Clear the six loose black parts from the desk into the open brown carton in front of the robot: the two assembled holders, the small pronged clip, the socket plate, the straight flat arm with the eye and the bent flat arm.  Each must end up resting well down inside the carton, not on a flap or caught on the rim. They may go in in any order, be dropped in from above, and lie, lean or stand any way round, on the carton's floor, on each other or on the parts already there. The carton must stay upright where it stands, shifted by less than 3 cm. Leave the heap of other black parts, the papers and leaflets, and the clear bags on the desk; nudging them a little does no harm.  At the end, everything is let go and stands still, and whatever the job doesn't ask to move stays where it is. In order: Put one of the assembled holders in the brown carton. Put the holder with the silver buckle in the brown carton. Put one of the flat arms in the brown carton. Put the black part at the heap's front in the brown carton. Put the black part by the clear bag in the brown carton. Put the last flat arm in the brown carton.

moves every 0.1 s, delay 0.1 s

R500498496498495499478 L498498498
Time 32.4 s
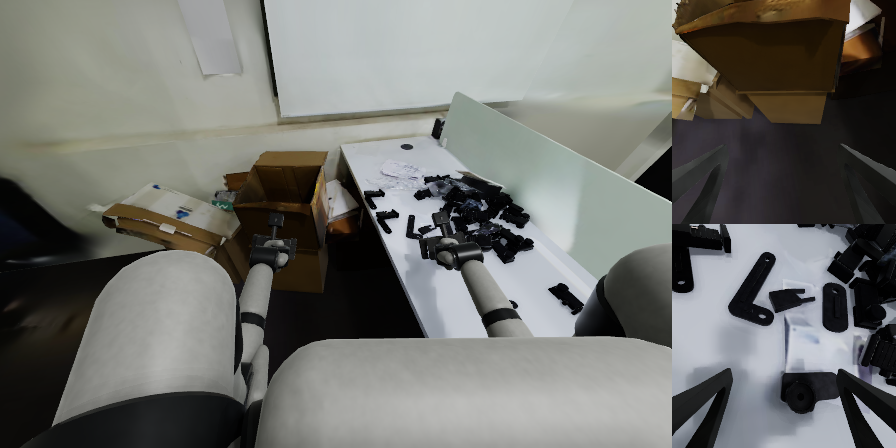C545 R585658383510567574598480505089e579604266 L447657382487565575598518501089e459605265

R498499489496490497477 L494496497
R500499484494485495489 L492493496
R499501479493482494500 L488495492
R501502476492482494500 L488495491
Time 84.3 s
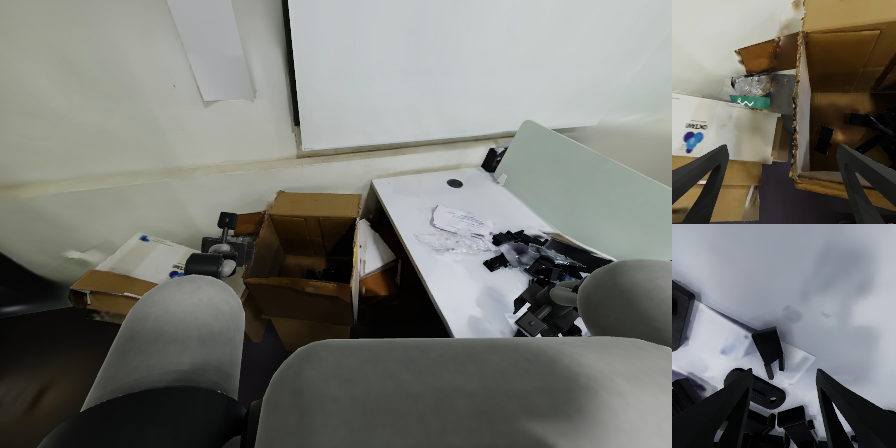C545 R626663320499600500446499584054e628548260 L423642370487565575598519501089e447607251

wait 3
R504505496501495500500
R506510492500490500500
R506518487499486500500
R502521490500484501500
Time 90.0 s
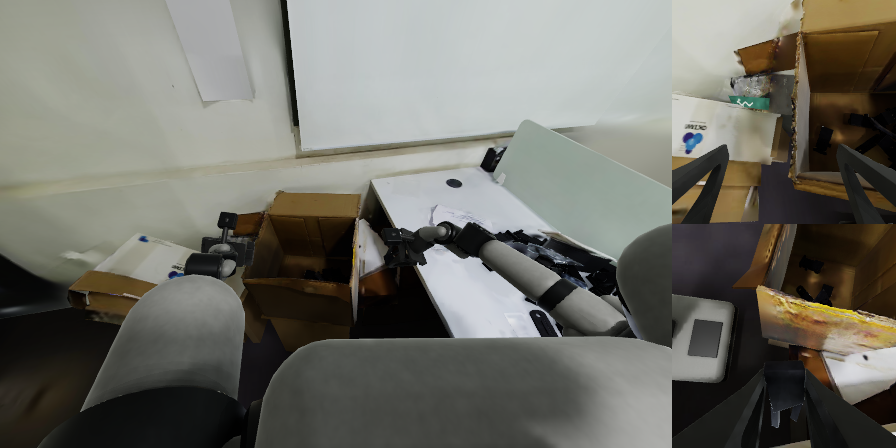C545 R537648359441580505492487599031e604588276 L423642370487565575598519501089e447607251

R466495521500507507490
R466496520500507507490
R465494520500507507490
R465494520500507506490
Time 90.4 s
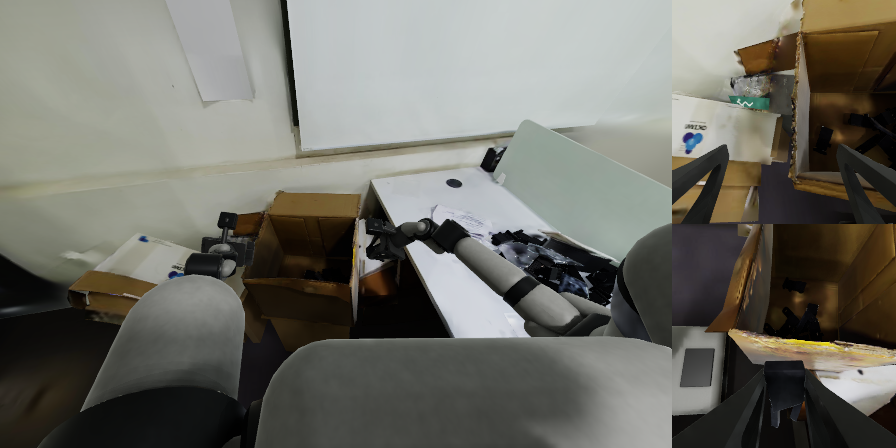C545 R524647366434574510503489599031e594593280 L423642370487565575598519501089e447607251

R465495520500507506490
R465494520500507507490
R465495519500507507490
R465495519500507506490
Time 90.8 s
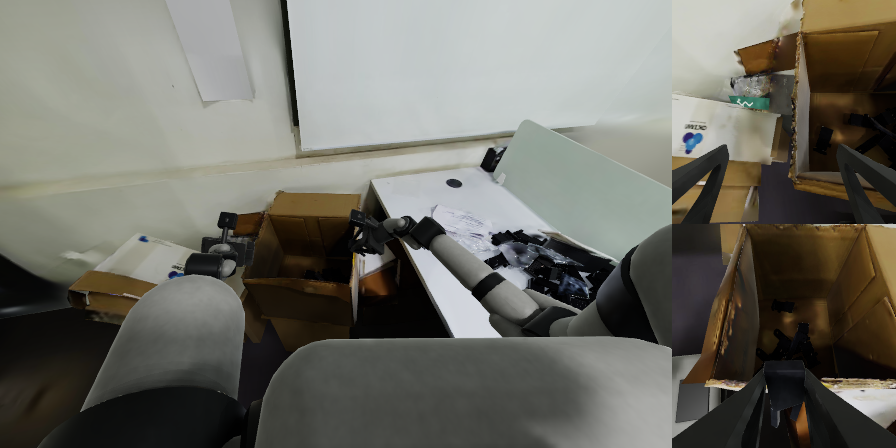C545 R510646373429568515514492599031e584596285 L423642370487565575598519501089e447607251

R465495520500507506490
R465494520500507507490
R467494519500507507490
R480494514500504504490
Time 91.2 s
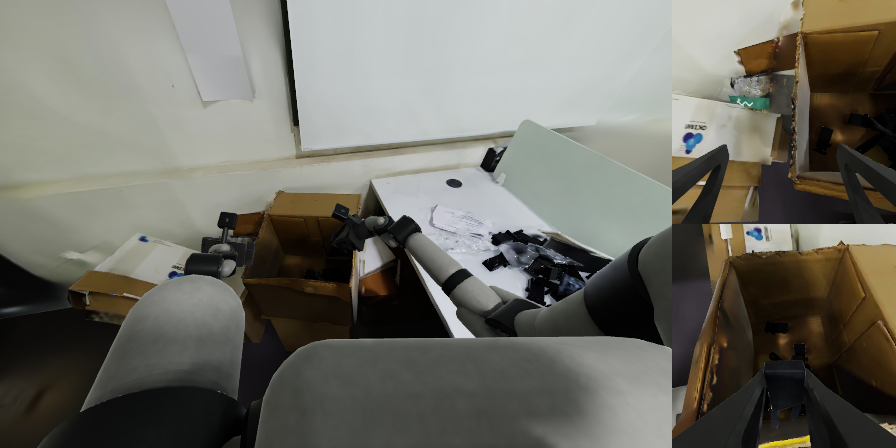C545 R497646379425562521524496597031e572598289 L423642370487565575598519501089e447607251

R484494512501503503490
R485494513501504503490
R483496512501504503490
R485494510501503503490
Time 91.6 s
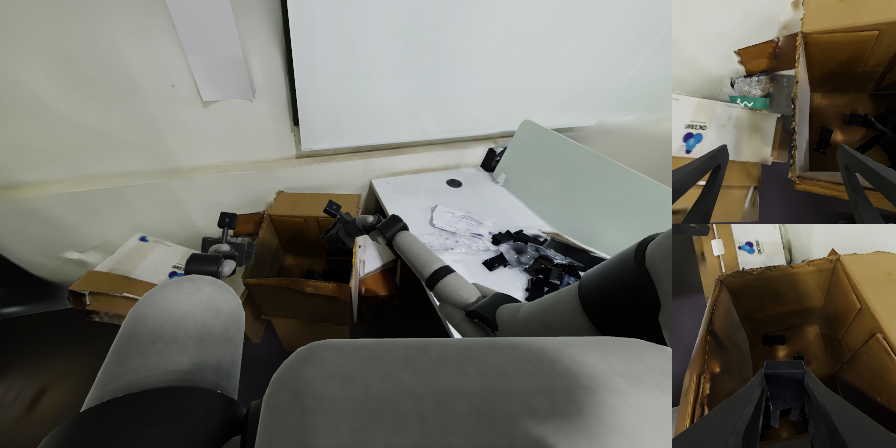C545 R490646382423559523529499596031e566597291 L423642370487565575598519501089e447607251

R491494509502502502490
R493495508502502502534
R493496508501502501534
R493496508501502501526
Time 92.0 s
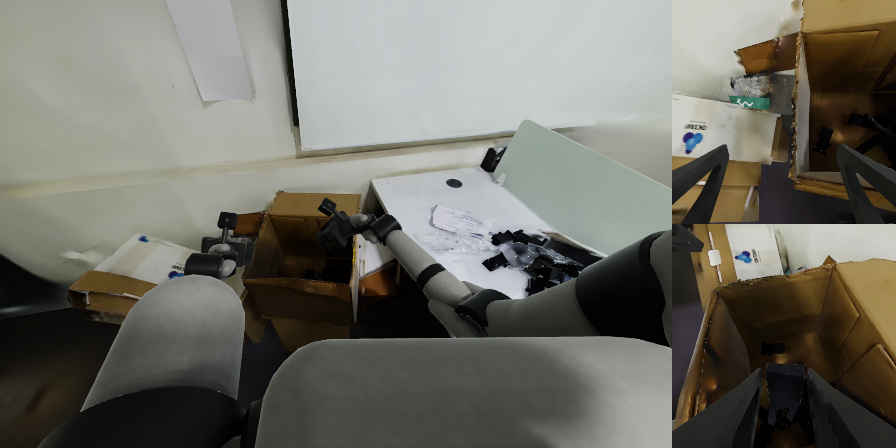C545 R486646384422557525531501595048e562597292 L423642370487565575598519501089e447607251

R493495508502502501507
R493495508502502502500
R494496506
R497496505
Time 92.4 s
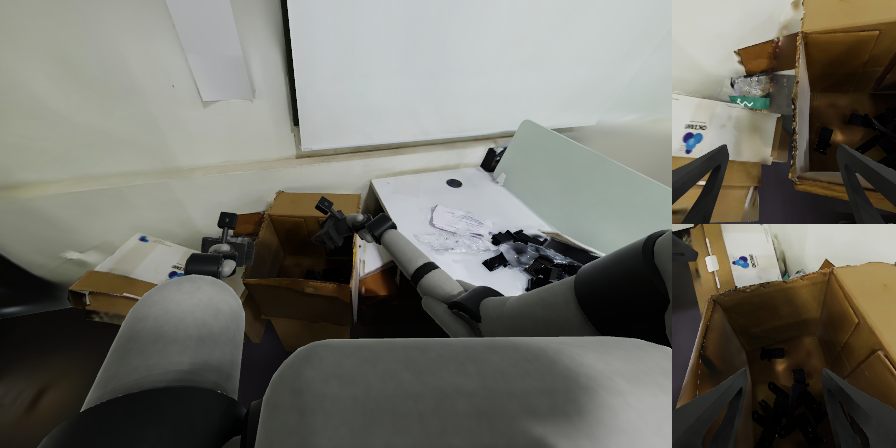C545 R483645386421556527533501594063e559596293 L423642370487565575598519501089e447607251

R500496505
R501496504
R500497504
R500497503
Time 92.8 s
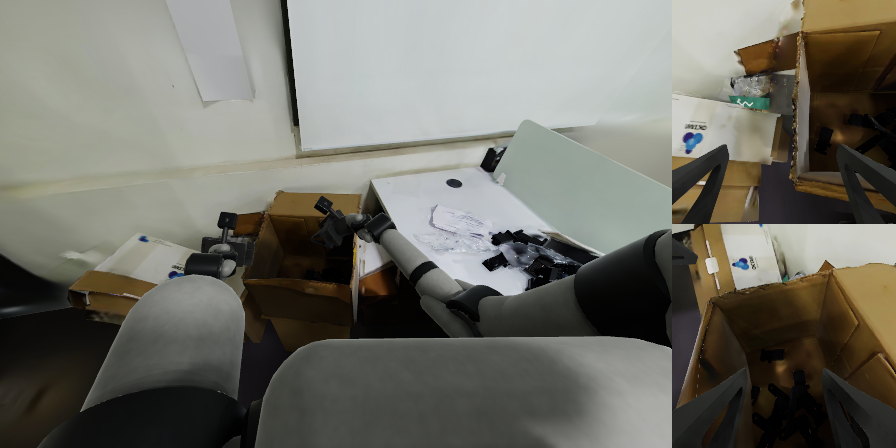C545 R483645386421556527533501594063e558596294 L423642370487565575598519501089e447607251

R500497503
R500498502
R500498502
hold
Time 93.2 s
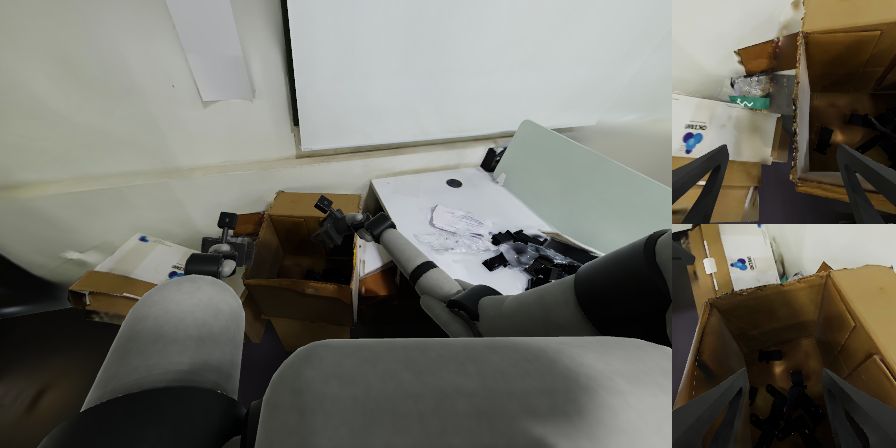C545 R483645387421555528533500594063e558596294 L423642370487565575598519501089e447607251

hold
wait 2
R508501494500499498500
R515501489500499496500
R526504482499498494500
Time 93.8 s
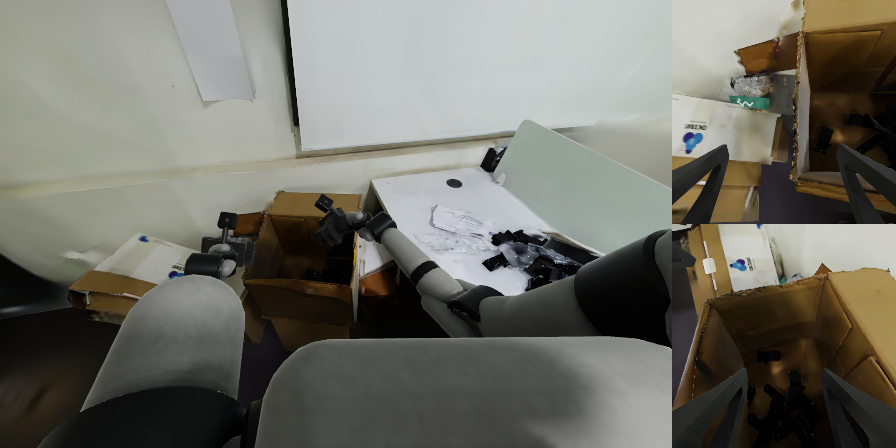C545 R484643387422556529533498594063e560596293 L423642370487565575598519501089e447607251

R531510476497497494500
R534512474496496493500
R533510474497496493500
R531507473498496494500
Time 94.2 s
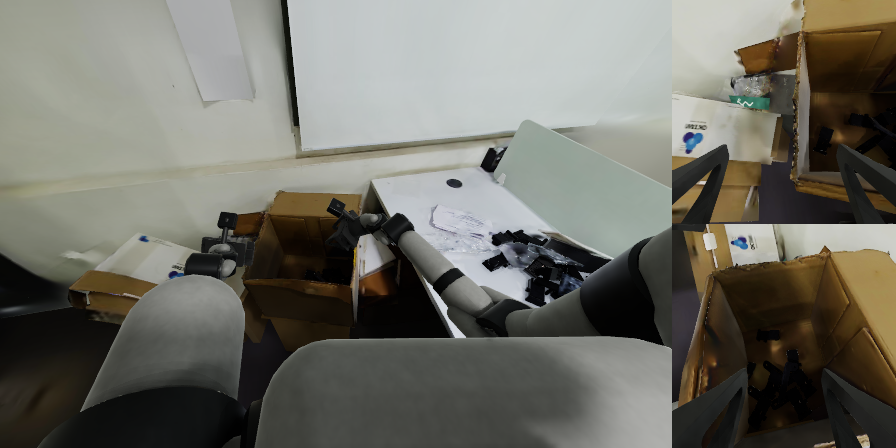C545 R496643381427562527530494595063e571598288 L423642370487565575598519501089e447607251

R532509473497496493500
R532511472496496493500
R532508473497496493500
R531508473497496493500
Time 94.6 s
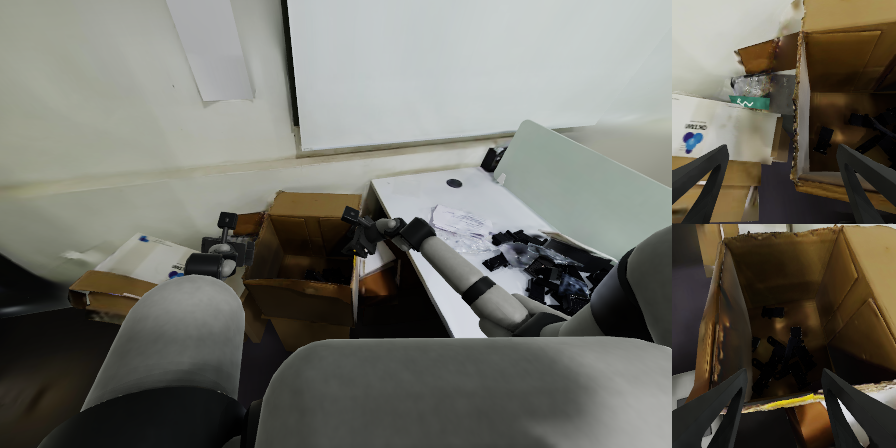C545 R509644373432569524525492596063e583598282 L423642370487565575598519501089e447607251

R531508473497496493500
R531508472497496493500
R532508473497496494500
R532508473497496494500
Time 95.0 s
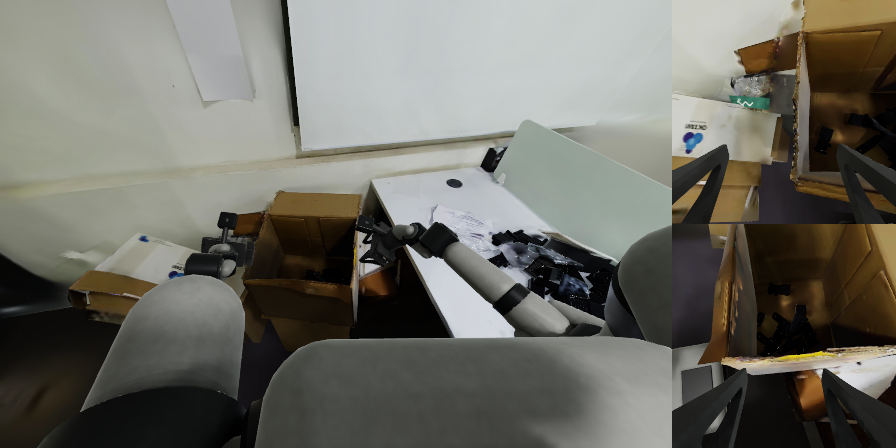C545 R521645365437575521520489597063e594595277 L423642370487565575598519501089e447607251

R533508473497496493500
R531505474497496493500
R531505474497496493500
R532506474497496494500
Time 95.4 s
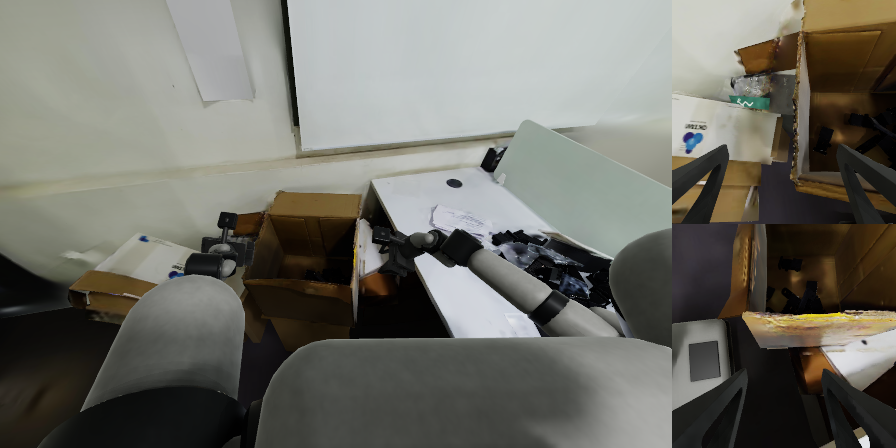C545 R534647356444581518514489598063e604590271 L423642370487565575598519501089e447607251

R532506474497496494500
R532507473497496493500
R531505472498495493500
R531505473498496494500
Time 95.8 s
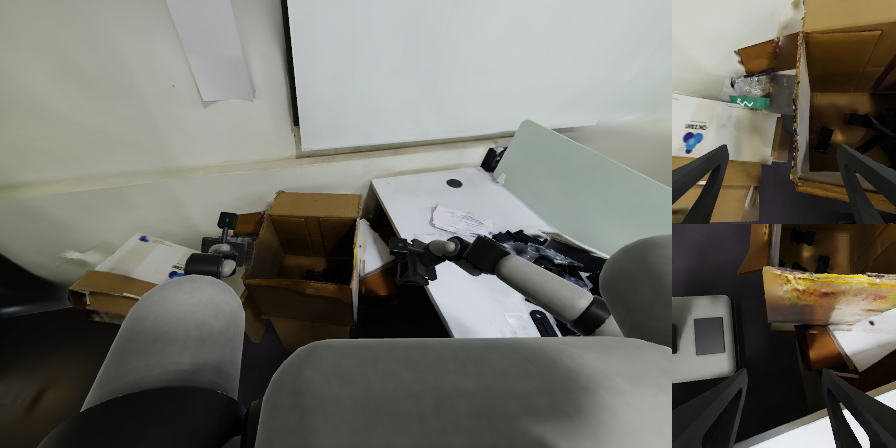C545 R547648348451586514508488599063e613583266 L423642370487565575598519501089e447607251

R532506474498497493500
R531506475498497493500
R530505475498496494500
R532505475498496494500
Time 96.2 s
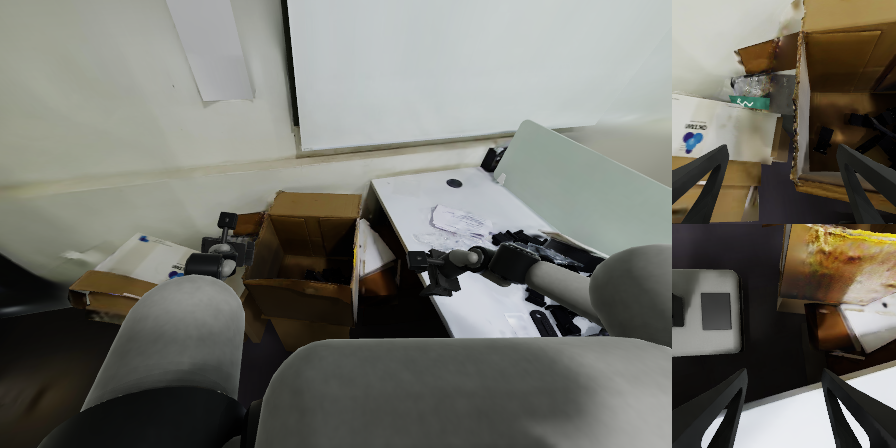C545 R559650340459590512502488599063e621572261 L423642370487565575598519501089e447607251

R532505474498497493500e514460499
R531505474498497493500e512459501
R531503476498496493500
R533502478499496493500
